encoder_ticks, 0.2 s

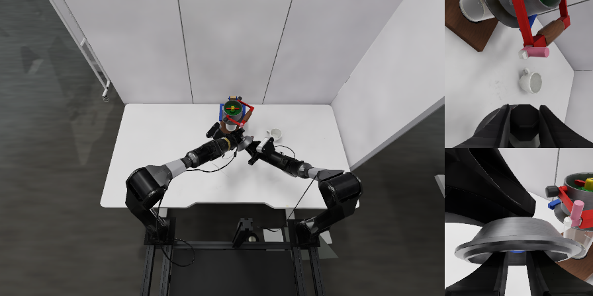R joints 23 96 -34 -43 -49 24, 329 -51 189, 56 80 -20, 81 -58 -6, 15. L joints -48 95 -67 29 17 -108, 348 -18 209, 62 -47 -63, 32 -58 75, 23. Camera -151 46 1043, 47 0 -88, 2 -100 1
2307,3140,1662,1562,1487,2326,15,1500,3129,1286,2383,2241,817,23

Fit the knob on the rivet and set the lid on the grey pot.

2295,3137,1626,1525,1434,2383,0,1470,3138,1326,2468,2177,725,0
